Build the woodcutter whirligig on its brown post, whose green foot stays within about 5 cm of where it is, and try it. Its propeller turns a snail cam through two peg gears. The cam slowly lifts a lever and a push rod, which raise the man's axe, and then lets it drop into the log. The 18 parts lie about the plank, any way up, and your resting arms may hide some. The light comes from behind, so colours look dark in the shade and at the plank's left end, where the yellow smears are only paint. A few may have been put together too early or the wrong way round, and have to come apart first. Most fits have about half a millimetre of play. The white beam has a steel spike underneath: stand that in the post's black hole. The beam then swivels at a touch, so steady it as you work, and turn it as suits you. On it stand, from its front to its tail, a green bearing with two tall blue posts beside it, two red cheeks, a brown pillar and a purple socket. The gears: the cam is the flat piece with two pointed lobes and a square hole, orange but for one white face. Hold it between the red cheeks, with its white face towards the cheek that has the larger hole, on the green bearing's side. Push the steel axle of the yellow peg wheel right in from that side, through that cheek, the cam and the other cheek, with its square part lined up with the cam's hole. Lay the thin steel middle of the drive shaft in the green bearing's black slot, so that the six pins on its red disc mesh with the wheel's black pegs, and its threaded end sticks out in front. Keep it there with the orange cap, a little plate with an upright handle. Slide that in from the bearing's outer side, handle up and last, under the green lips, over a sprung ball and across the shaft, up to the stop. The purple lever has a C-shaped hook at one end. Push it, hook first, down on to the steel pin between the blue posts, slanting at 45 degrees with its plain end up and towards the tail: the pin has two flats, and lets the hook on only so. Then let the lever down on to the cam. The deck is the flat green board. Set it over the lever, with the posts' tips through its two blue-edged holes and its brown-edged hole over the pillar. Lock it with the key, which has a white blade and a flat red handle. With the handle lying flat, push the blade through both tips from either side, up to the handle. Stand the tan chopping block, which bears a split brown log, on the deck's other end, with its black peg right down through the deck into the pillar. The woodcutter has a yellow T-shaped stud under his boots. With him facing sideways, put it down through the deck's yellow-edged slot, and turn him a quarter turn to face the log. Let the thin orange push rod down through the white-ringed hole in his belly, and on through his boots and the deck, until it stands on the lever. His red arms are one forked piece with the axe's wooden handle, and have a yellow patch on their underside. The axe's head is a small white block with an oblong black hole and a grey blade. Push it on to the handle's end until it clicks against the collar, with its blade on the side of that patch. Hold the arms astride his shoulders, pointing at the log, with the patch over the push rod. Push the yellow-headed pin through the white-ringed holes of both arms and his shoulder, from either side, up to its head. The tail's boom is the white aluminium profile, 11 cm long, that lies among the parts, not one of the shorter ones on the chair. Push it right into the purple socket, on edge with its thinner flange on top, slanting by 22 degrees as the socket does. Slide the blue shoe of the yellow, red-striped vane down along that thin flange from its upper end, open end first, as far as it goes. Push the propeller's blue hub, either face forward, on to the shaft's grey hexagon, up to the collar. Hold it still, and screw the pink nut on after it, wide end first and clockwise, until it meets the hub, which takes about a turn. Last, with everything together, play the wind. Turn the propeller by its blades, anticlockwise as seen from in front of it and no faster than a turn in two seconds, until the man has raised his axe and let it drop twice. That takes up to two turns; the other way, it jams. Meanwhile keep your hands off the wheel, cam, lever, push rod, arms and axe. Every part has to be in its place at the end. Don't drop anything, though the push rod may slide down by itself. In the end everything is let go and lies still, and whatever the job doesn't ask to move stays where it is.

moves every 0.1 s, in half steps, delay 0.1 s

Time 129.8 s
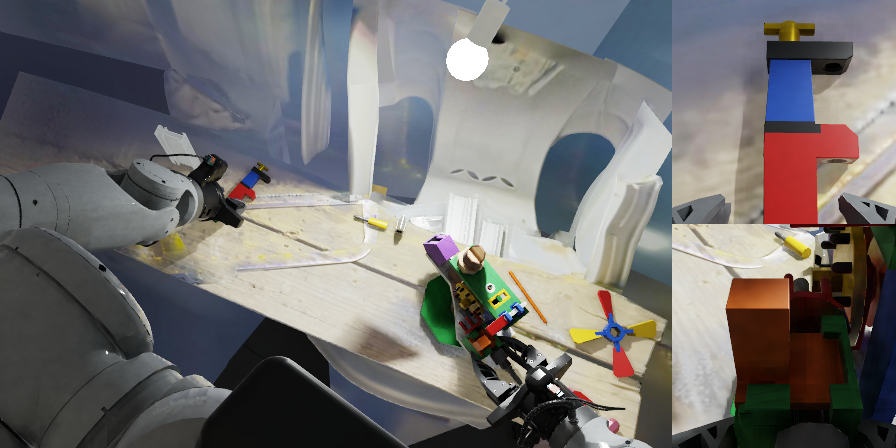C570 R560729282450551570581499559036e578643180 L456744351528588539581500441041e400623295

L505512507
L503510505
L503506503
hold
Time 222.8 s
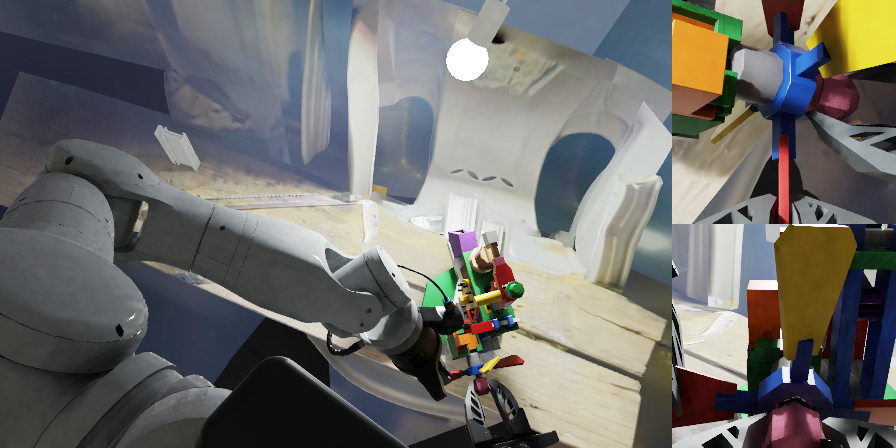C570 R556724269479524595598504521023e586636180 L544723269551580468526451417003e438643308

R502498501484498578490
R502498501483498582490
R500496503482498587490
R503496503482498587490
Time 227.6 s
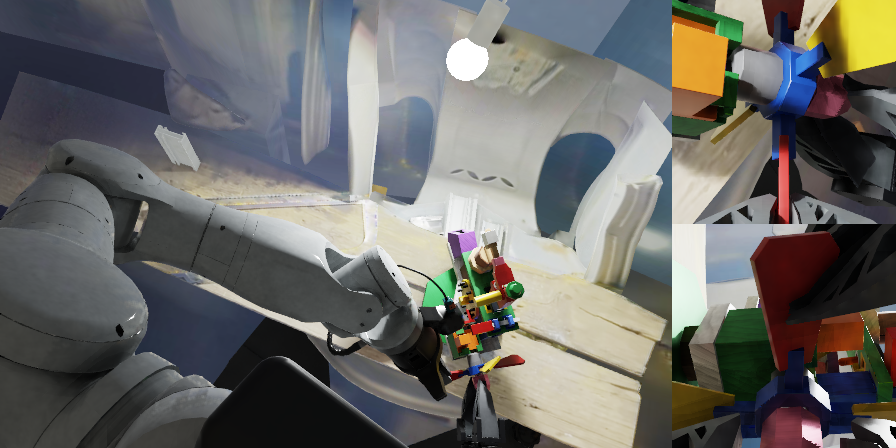C570 R557723270503501600507400500044e566650178 L544723270551580468526451417003e438643308

R506498502
R506498502
R506498502
R504498501
R504498501
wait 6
R501502498
hold
R501502498500500500460
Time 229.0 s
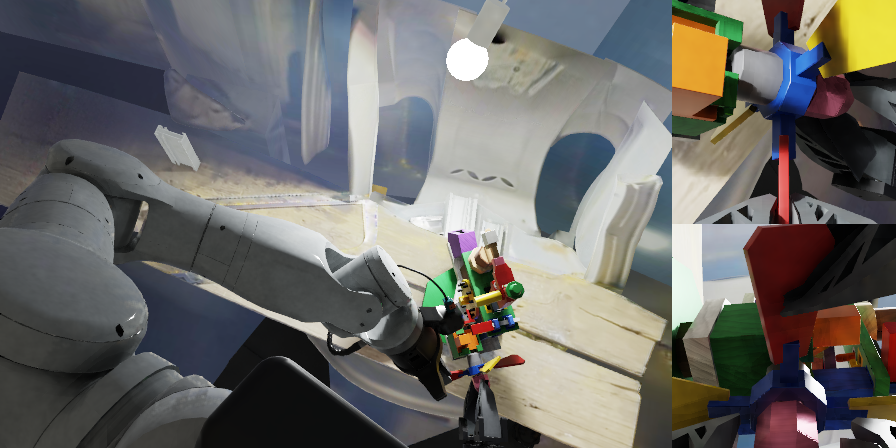C570 R557723270503500600507400500044e566650178 L544723270551580468526451417003e438643308

R500502500500500500460
R500502500500500500471
R499500502501500498479
R499500502500500500479
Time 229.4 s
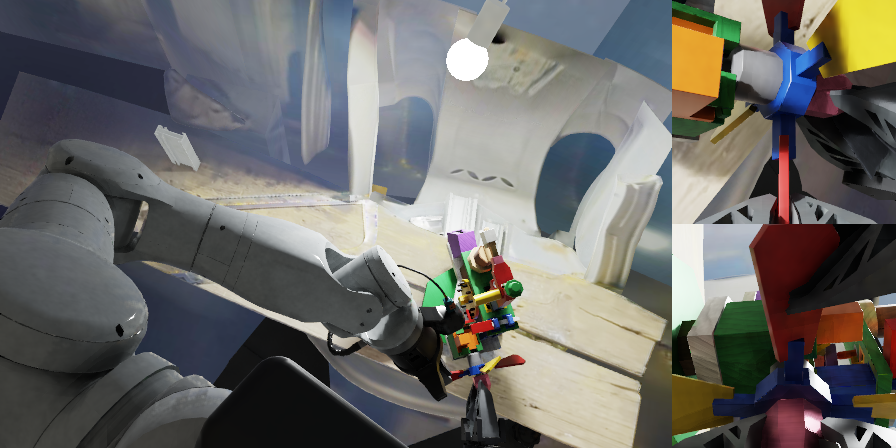C570 R557723270503500600507400500022e566650178 L544723269551580468526451417003e438643308

R499500502500500500479
R499500502492500535490
R500502500485498568490
R498500499481498578490
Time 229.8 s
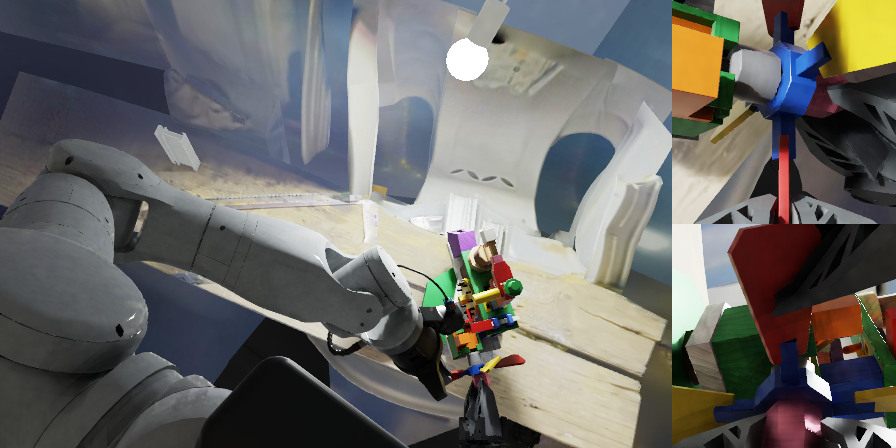C570 R557723270503504600525403504022e568648177 L544723270551580468526451417003e438643308

R499500502480500580490
R499500502480500580490
R498500499481498578490
R500500500481498578490
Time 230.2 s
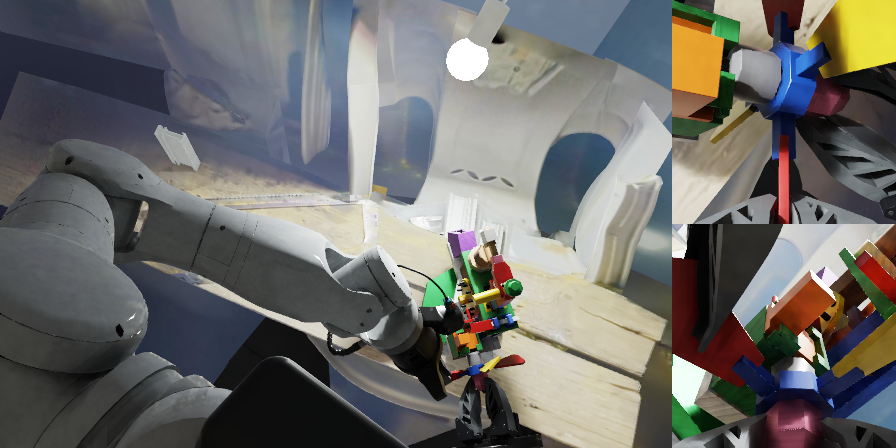C570 R557724271495518598576436516022e575642172 L544723270551580468526451417003e438643308

R500498500481498578490
R500498500483498577490
R499498502483498577490e519488508
R499500502483498577490e514496512
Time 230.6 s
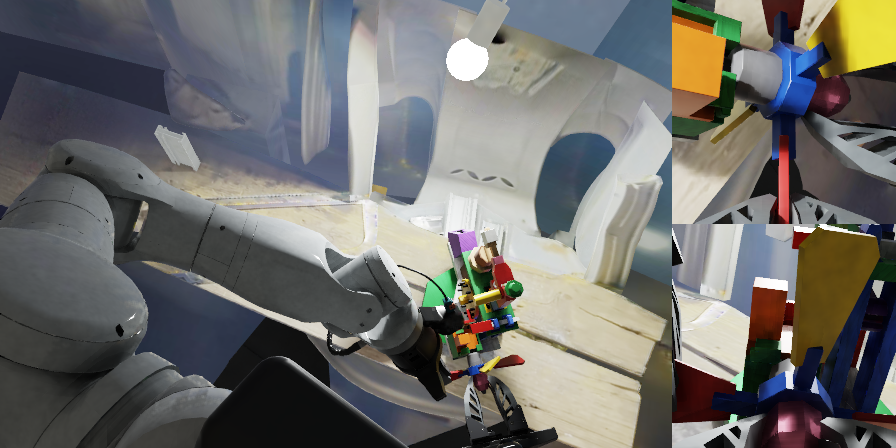C570 R556724271481525595598493521022e580637173 L544723270551580468526451417003e438643308

R500498503483498580490
R500498503482498581490
R499500502482498584490
R499500502483498582490
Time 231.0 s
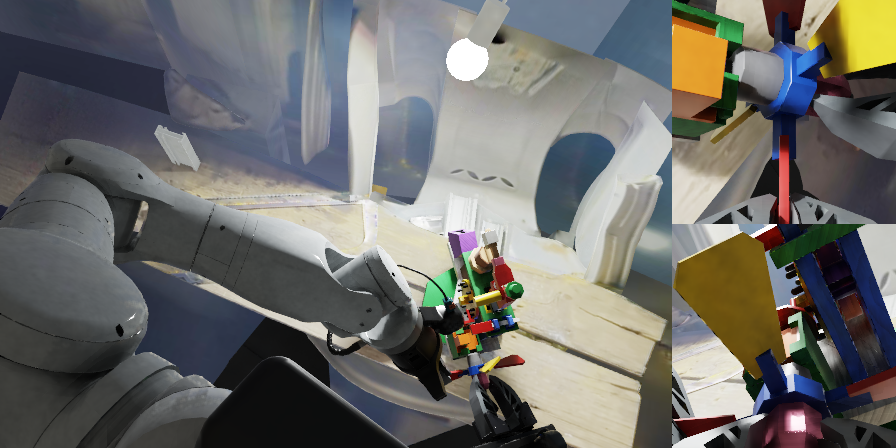C570 R556723271466522591584551519022e582637176 L544723270551580468526451417003e438643308

R500500500500500500490
R500500500500500500490
R498496496494502523490
R497500497498498512490
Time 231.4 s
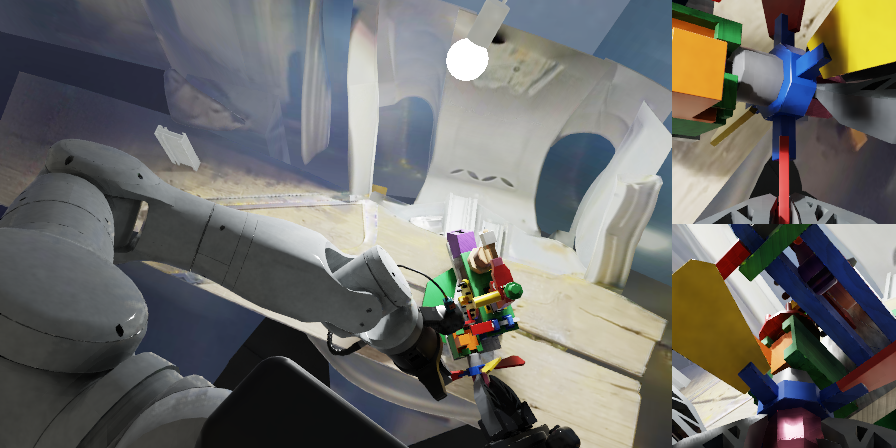C570 R557723271462518591572568516023e582639178 L544723270551580468526451417003e438643308

R497502497
R497502497
R497500497
R497500497
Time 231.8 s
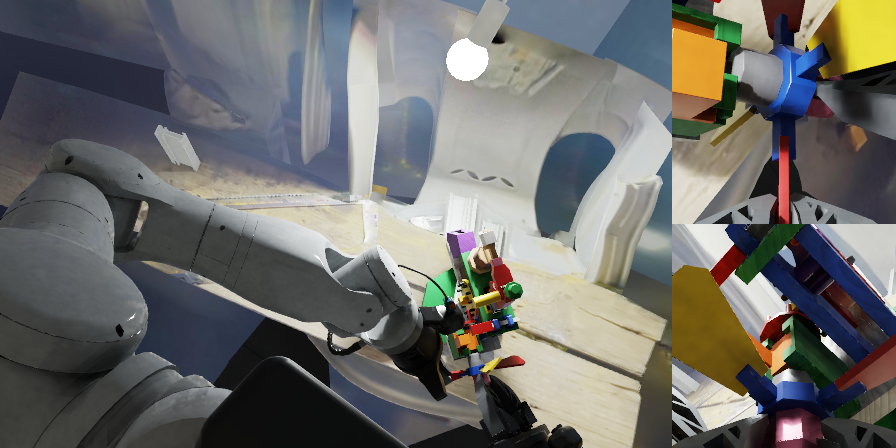C570 R557723271461518590570570516023e582639178 L544723270551580468526451417003e438643308

R497502497 L500500500500500500516
R497502497 L500500500500500500516
R495500496 L500500500500500500512
R497500497
R497502497
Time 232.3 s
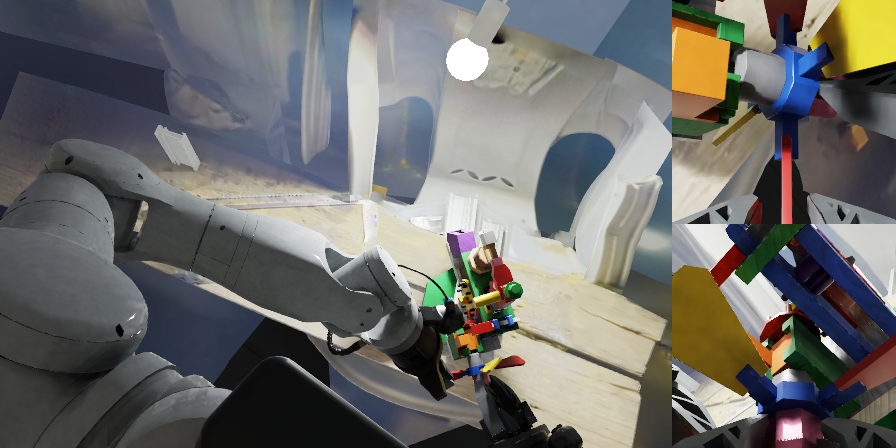C570 R557723271461518590570570516023e582639178 L544723270551580469526451417017e438643309

R497502497
R497502497
R497502497 L493488505
R497502497 L484474510
R495502496 L467456524503502503500
R495502496 L455446535505504504500
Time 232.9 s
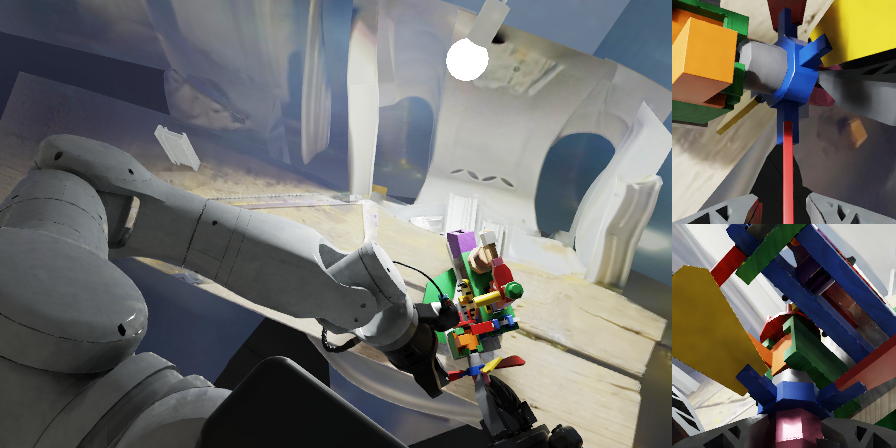C570 R557723271461517590570570516023e582639178 L541720271550581468526451417017e436641310

R497502497 L437464559510510513500
L420488577515516523500
R497502497 L415498588519520527507
R497502497 L415500588518520528507
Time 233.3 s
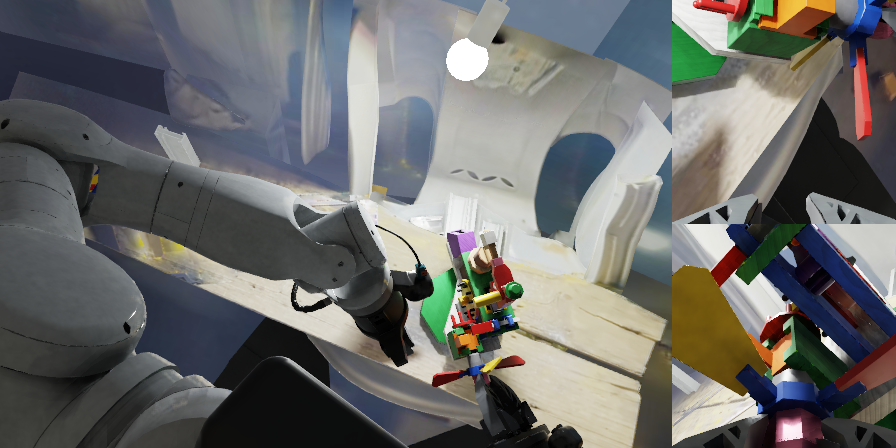C570 R557723271461517590570570517023e582639178 L526716283536589471524461411018e429632315

R497502497 L415502586518520528506
L413504589518520528500
L411504590518520528505
L411504590520518530500
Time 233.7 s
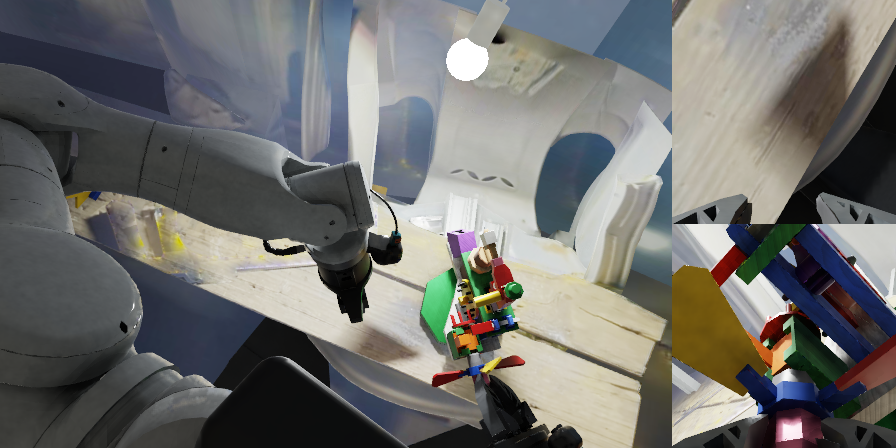C570 R557723271461517590570570517023e582639179 L508717299513597478516476404026e427623320

L407504592521520531505
L406504591518522531500
L405504595518522531500
L408502595518520531500
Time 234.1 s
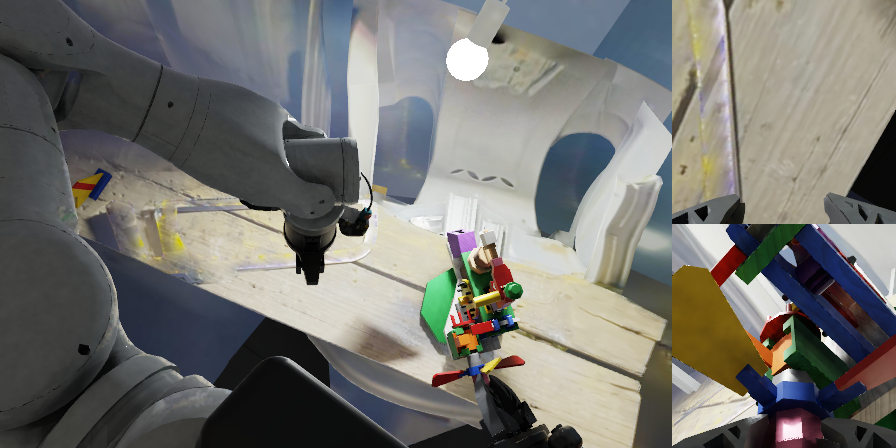C570 R557723271461517590570570517023e582639179 L489718316490599490505491401031e433607329

L409504593517520533500
L410504594516520534500e561450520
L411504597513520534505
L411504597510520535505
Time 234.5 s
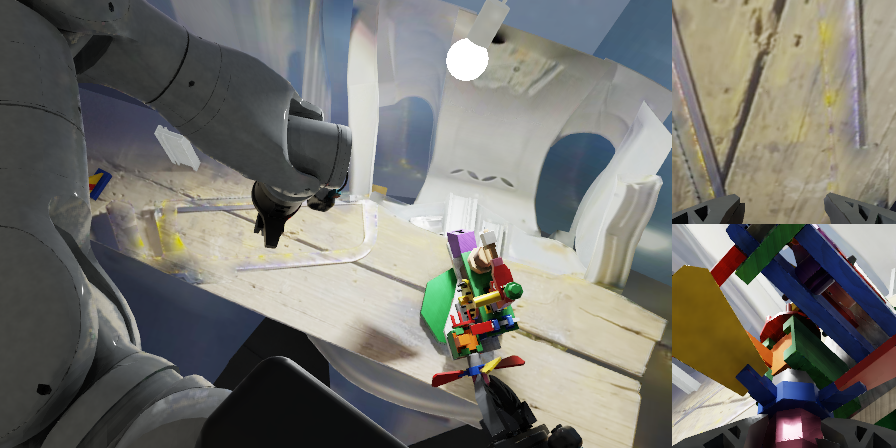C570 R557723271461517590570570517023e582639179 L471719334467594504491501400031e444596334

L410506594509518536500
L413506594509518536500e583496504
L415506596509518536500e589508499
L411504600509520539500
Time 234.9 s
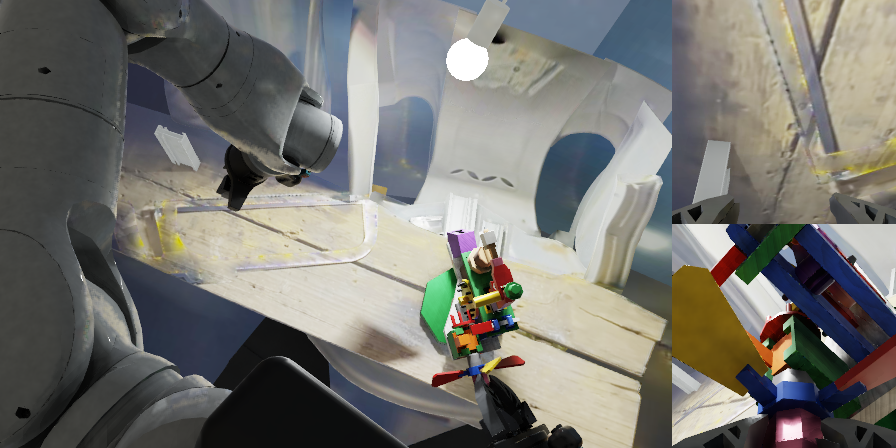C570 R557723271461517590570570517023e582639179 L454721352446583514477502403035e457595335

L429504576507514529500
L449504551506510521500
L475502526502506510500e528514495
L492502506e519504495
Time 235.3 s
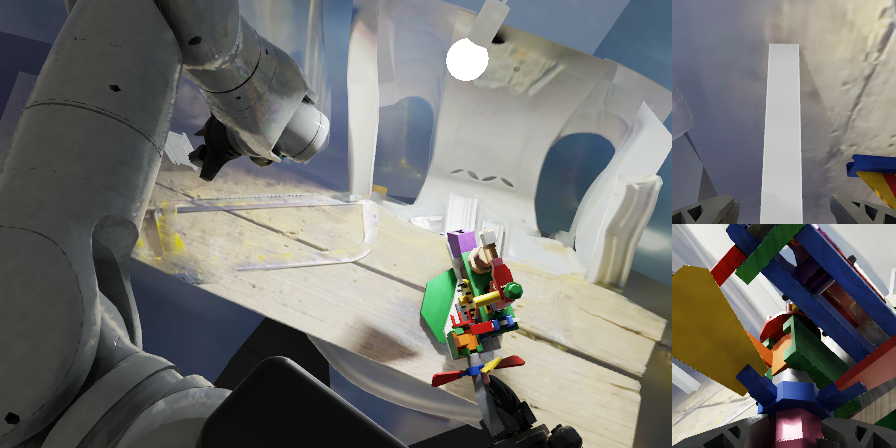C570 R557723271461517590570570517023e582639179 L441721366434571523468501405035e467599334

hold
hold
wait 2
L499522502
L497540503
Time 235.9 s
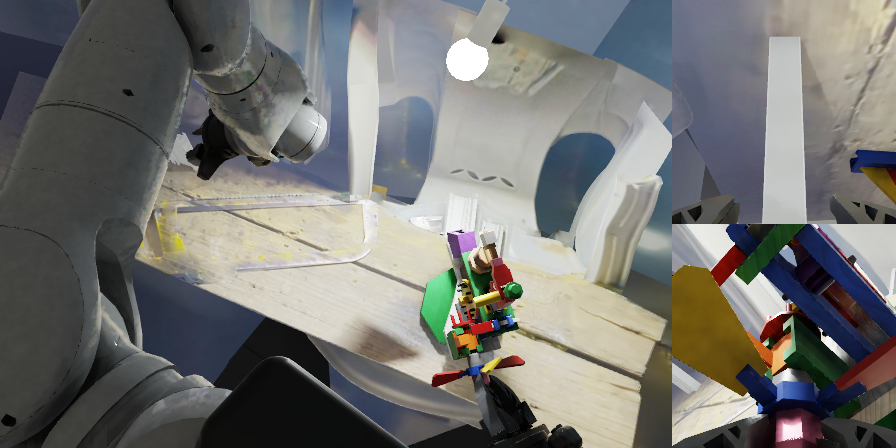C570 R557723271461517590570570517023e582639179 L441722367433571524467501406035e469600334

L494538498
L494530498e520530488
L492526501e522526490
L489520507
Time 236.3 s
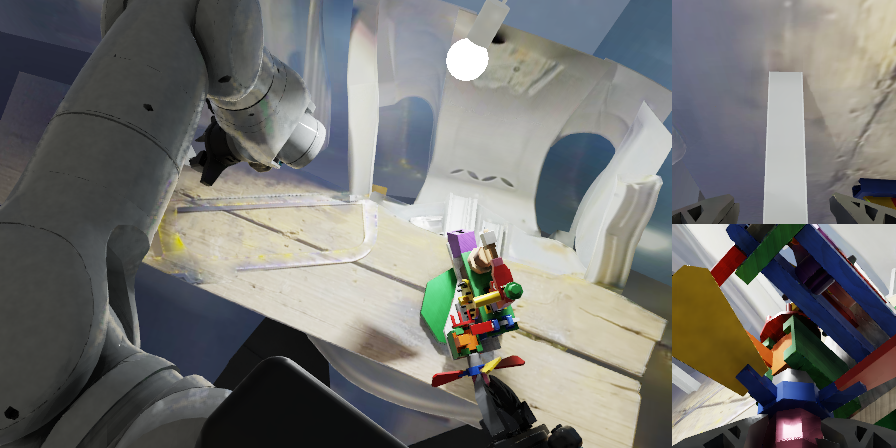C570 R557723271461517590570570517023e582639179 L440729367434571523468501405035e471606332

L487516503
L492514501
L490512499
L490512502e512514492
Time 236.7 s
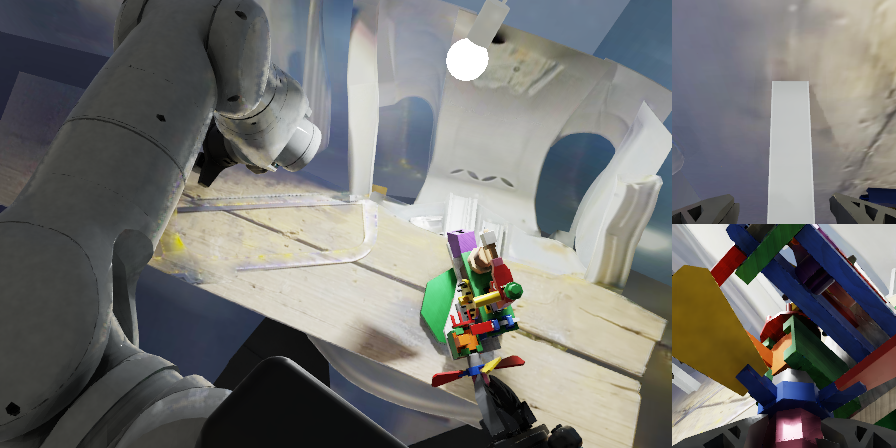C570 R557723271461517590570570517023e582639179 L438732368433571524467501405035e473610331

L489512501e514514493
L489506504
L492504501
L497502500
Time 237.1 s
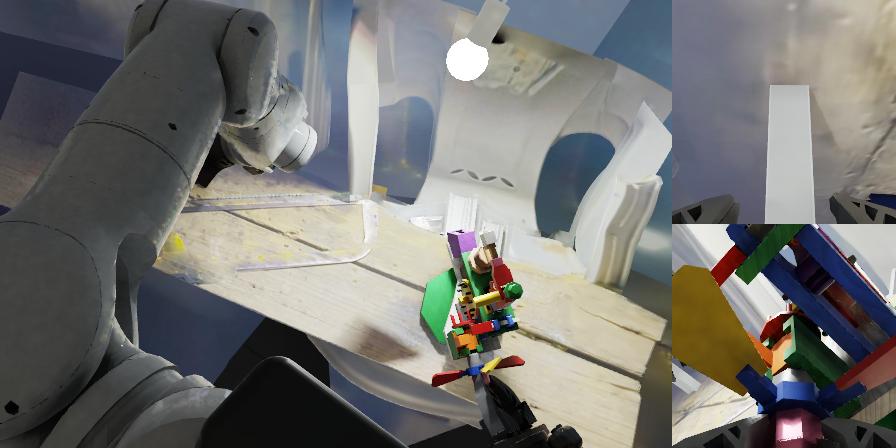C570 R557723271461517590570570517023e582639179 L437734368433571524467501406035e474612330

L497500500499500502465
L498500499499500502465
L498502499500500500478
L498502499500500500484
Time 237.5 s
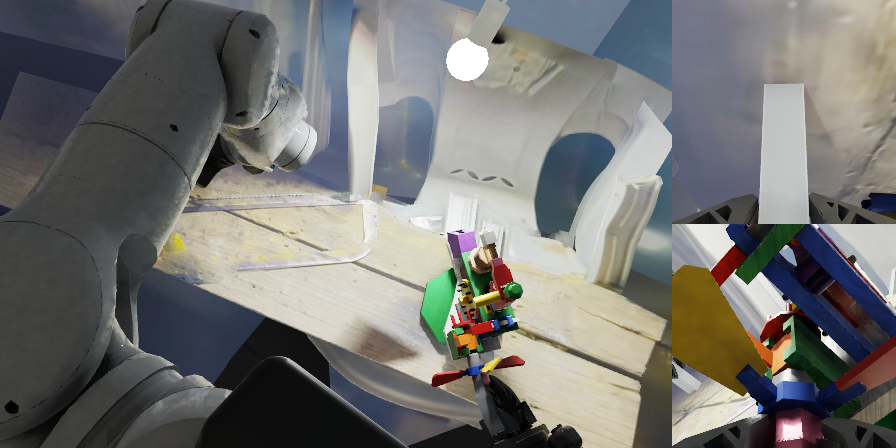C570 R557723271461517590570570517023e582639179 L437734368433571523467500405017e474612330

L498502499500500500484
L498502496500500500484
hold
L498502496
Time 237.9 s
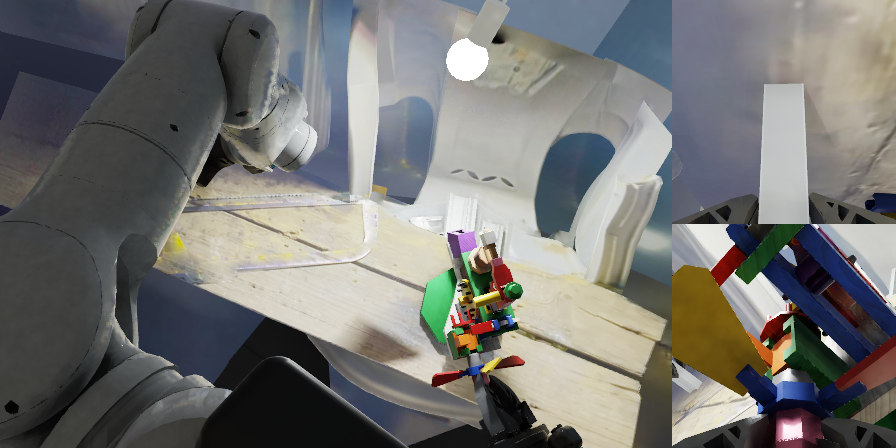C570 R557723271461517590570570517023e582639179 L437734369433570524467501406017e474612330

L498502496
L498502496
L497502495
L497502495
L498502496
L498502496
L498502496
L498502496
L498502496
L498502496
L498502496
hold
L497486497
R501500498 L497470497
R503500500500496500490 L499440492497502497490
R506500500 L499420483495504496490
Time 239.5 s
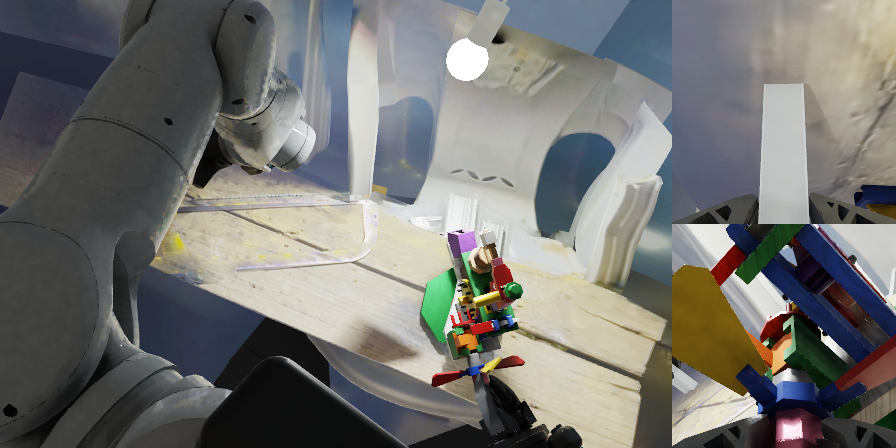C570 R557723271461517590569570517023e582639179 L436730367434571523467500406017e473607331

R507500501500496500490 L494416451485506490490
R507500501500494500490 L492422423476510485490
R507500501 L514432412473514480490e472384500
R507498501500496497490 L542440415471516476490
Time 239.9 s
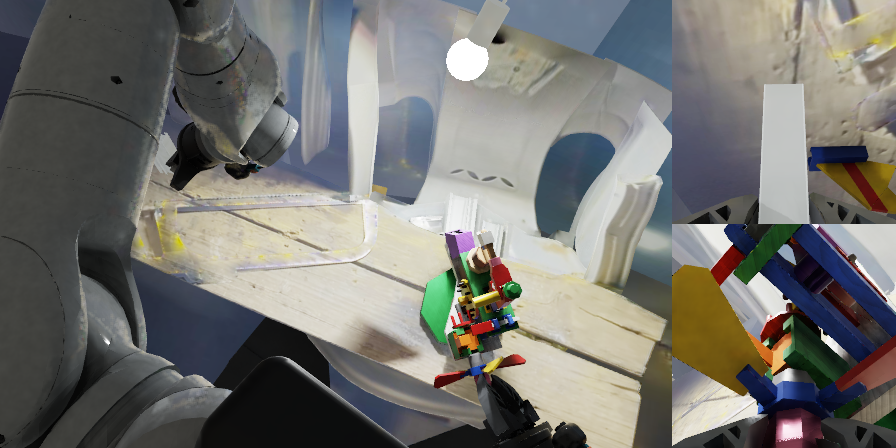C570 R557723271457517589568570519023e582640180 L436716355441579517461490408017e468586334

R507498501500496497490 L578458438474518475490
R507500501500496500490 L597474456477516475490
R507500501500496500490 L612488469479518475490
R507500501500496500490 L617494476482518477490
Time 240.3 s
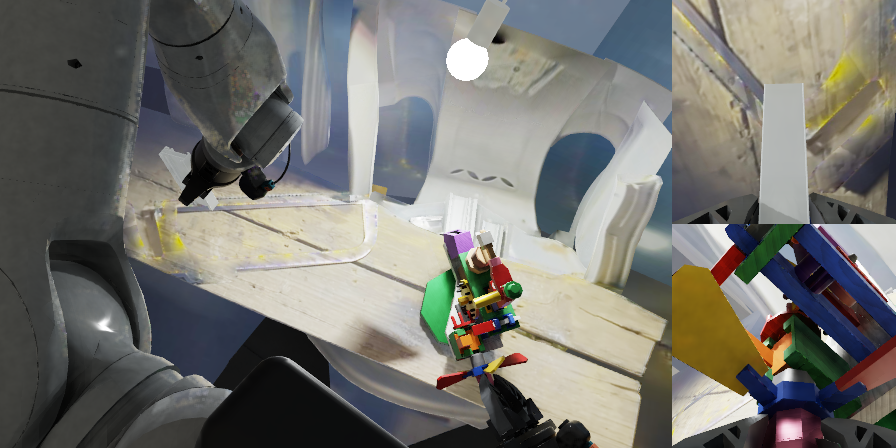C570 R558723271455518588568570521023e583640181 L452709342458590505449481416017e467572332

R507500501501494498490 L620498475482516477490e505492497
R507500501 L620498478484516476490e500498500
R507500501500496500490 L619498480482516475490
R507498501500496500490 L617496478482516475490
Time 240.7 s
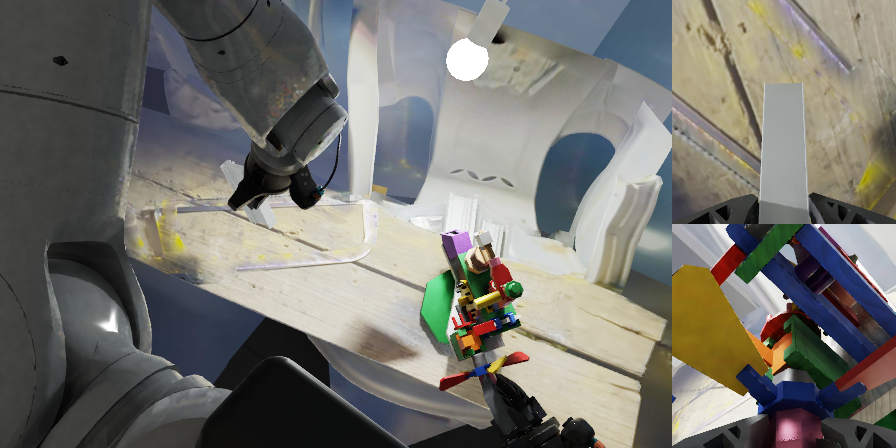C570 R559723271452517586568570523023e583640182 L475709335473596496436479426017e469571332

R509498502500494500490 L619498480484516476490
R507500501 L617498478482516477490
R507500501501496498490 L619500482484518476490
R507500501501496498490 L620500491484518476490e510536506
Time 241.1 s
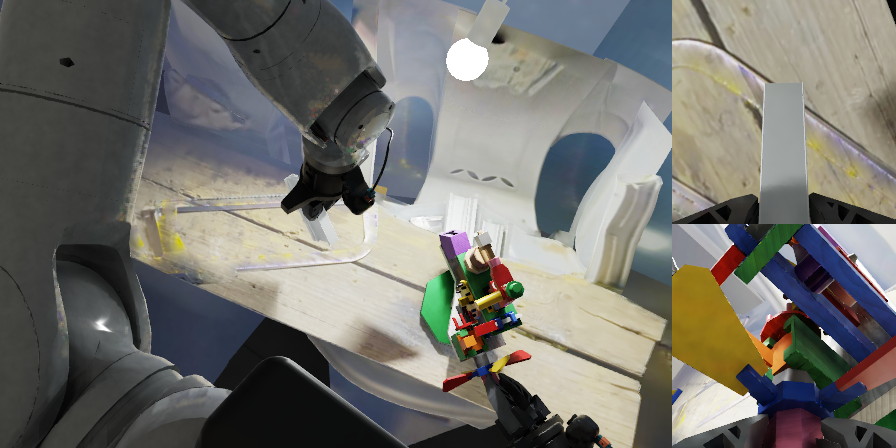C570 R560723271449517584567570526023e584640183 L499709329489598484425481437017e473573332

R509498502498494499490 L619502508483516473490e508546506
R509498502 L621506523484514469490
R509500502501496498490 L611508548488514471490
R509500502501496498490 L606510560489516473490
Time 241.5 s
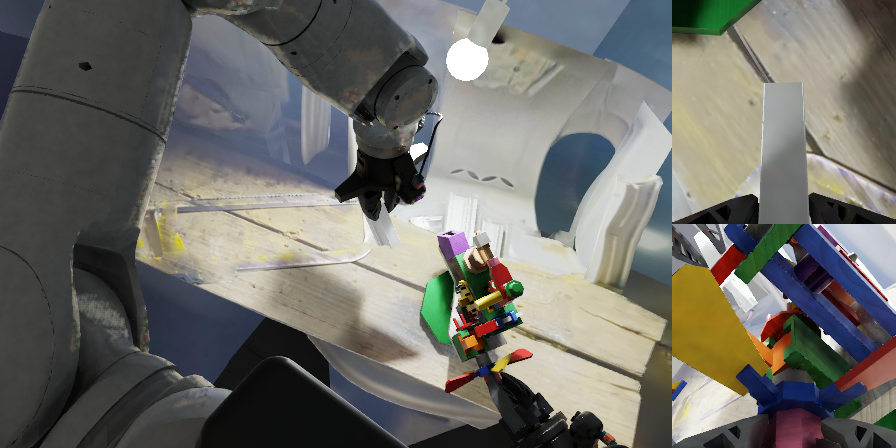C570 R561723271447518583566570527023e584640185 L523709330505596471415489449017e476582332

R509500502500496500490 L591514556495512475490
R509498502500496500490 L580518536497508479490e523570491
R507500501 L548514509498504490490e514546493
R506500502501496498490 L525510492
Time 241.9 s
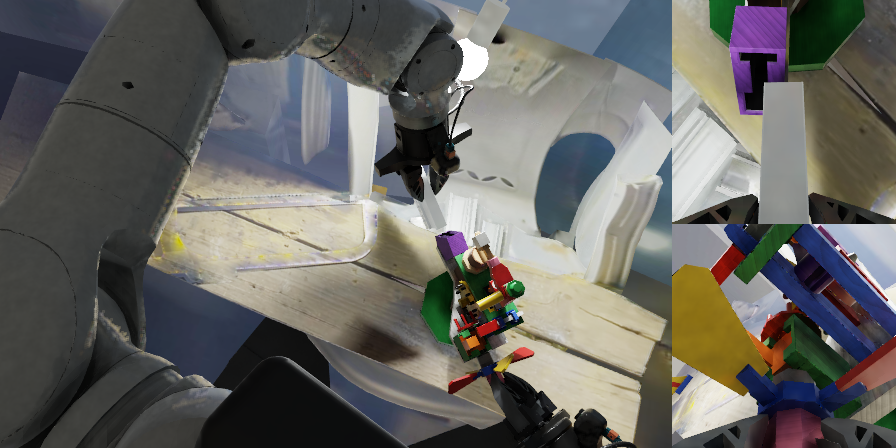C570 R562723271444518581565570529023e584641186 L539712338517592465410500456017e481594331

R504498501 L509504492
R504498501 L504500498
hold
hold
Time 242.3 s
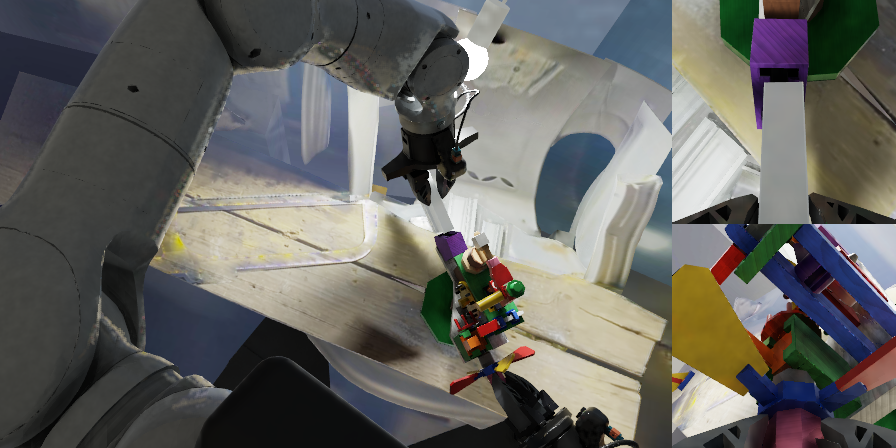C570 R562723271443517580565570531023e584641187 L541713337518592465410501456017e481596331

L500500500502492494490
L498498499503484487490
L488498498499480486490
L486500498495478488490
L490500499496484492490
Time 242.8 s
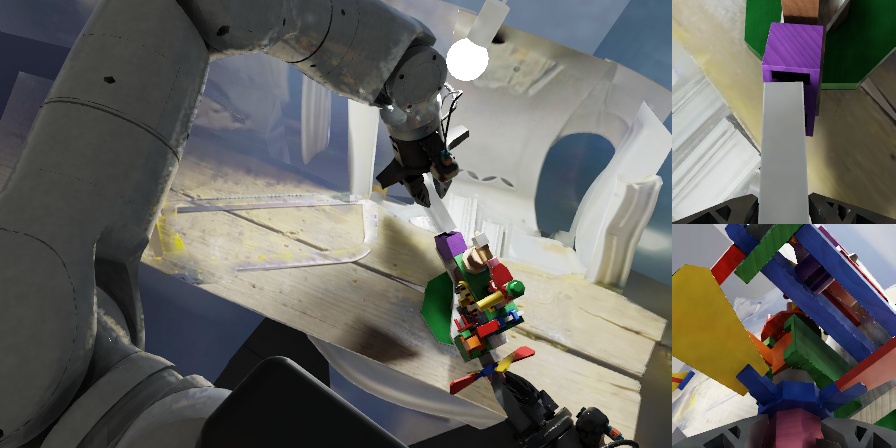C570 R562723271443517580565570531023e584641187 L541713336530590468416508446017e476594333

L497500497500494497490
L502500494
L505502494
L506502492
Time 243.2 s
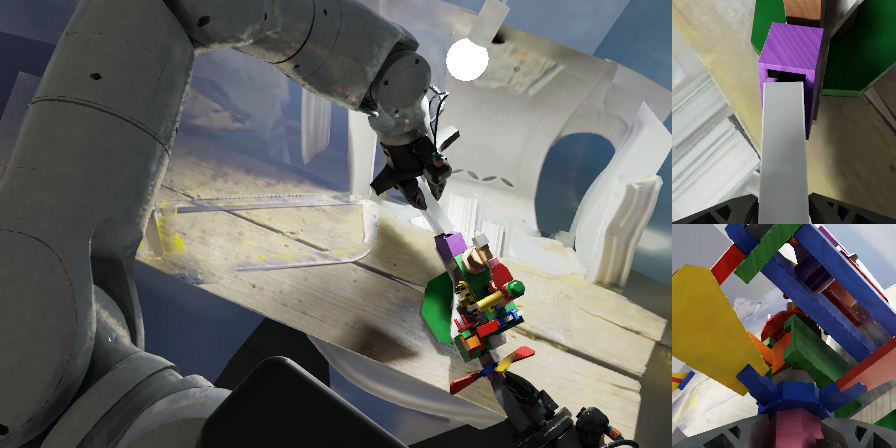C570 R562723271443517580565570531023e584641187 L540714336533589468419510442017e472594334

L504502495
hold
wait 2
L500500497
L497502497
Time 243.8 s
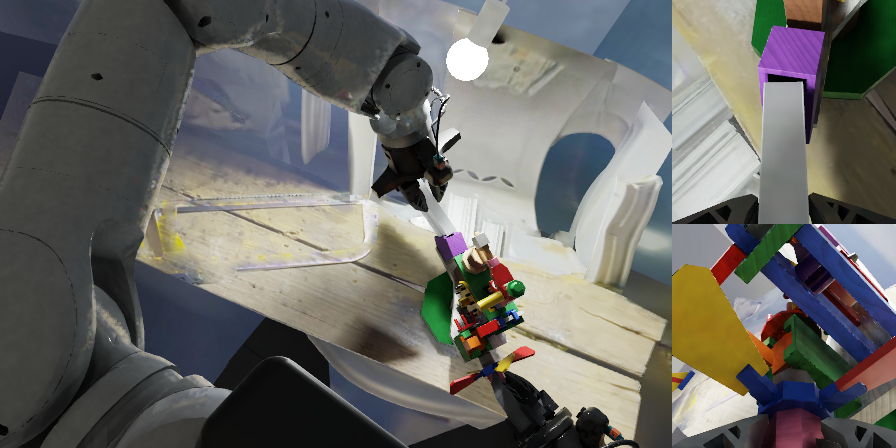C570 R562723271443517580565570531023e584641187 L540714335533589469419510442017e473594333

L497502497499502502490
L497502497499504502490
L501500498502512507490
L506500500502518510490
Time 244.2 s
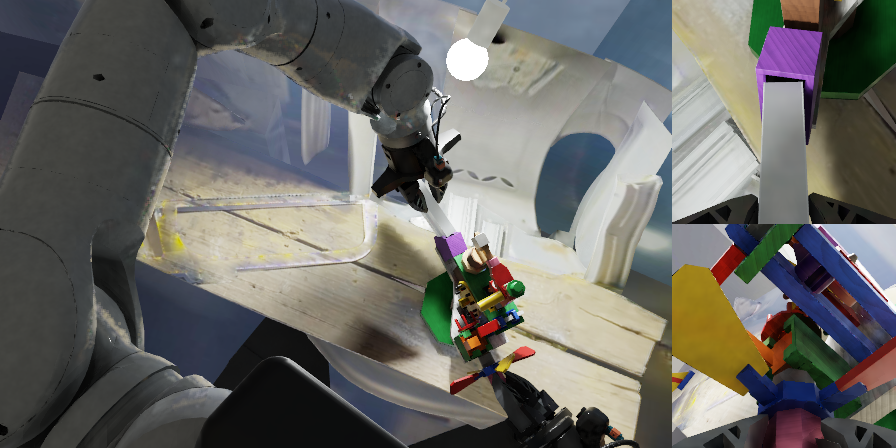C570 R562723271443518580565570531023e584641187 L540714335532589468418509444017e474594333

L508500499504520511490
L508500499504518511490
L508500496504516508490
L508502496502512507490
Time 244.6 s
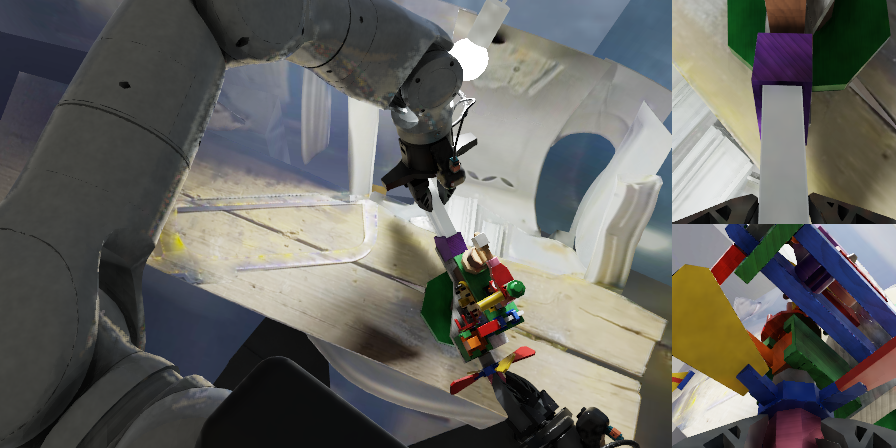C570 R562723271443518580565570531023e584641187 L542714334521592467411504455017e480595331

L506504492502506504490
L506504490
L505502491
L506502492
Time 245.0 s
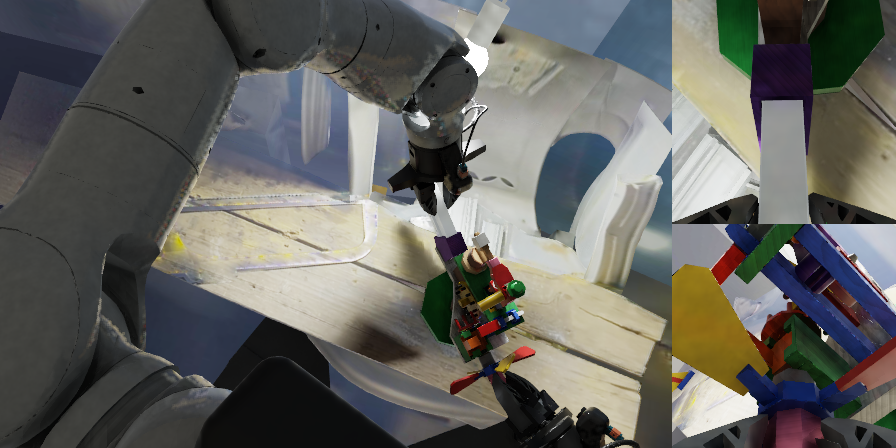C570 R562723271443518580565570531023e584641187 L544714333518593467409503458017e483596330

L508504491
L509506489
L508504491
L506504490
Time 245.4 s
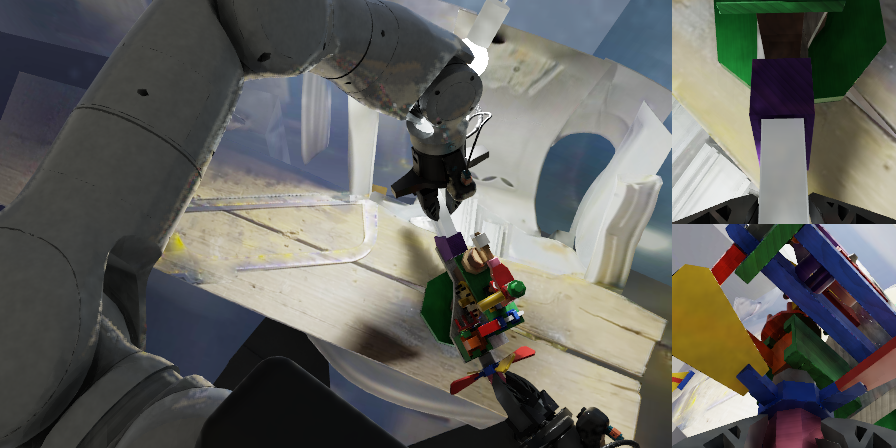C570 R562723271443518580565570531023e584641187 L545715331517593467409502459017e484596330

L506504490
L506504492
L504502495
L503500497
